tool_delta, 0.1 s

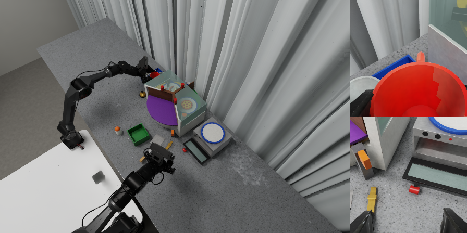R -34 859 347, 44 59 68, 84 0 -54, 49. L -128 961 910, 87 49 8, 6 6 -100, 64. Camera 1065, 0 84 54, 100 0 0

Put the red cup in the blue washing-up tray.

R500500500500500500501 L497507509493503496490
